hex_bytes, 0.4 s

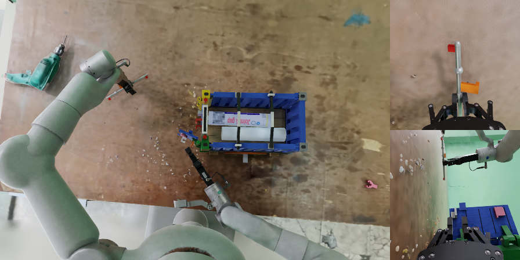R -22 1081 52, -55 0 84, 1 -100 0, 16. L -242 1111 300, 13 99 5, -53 3 85, 9. Camera 1150, 0 99 12, 100 0 0

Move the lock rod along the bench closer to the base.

800800800800800800C6180D80A87B7F37DE809FFF
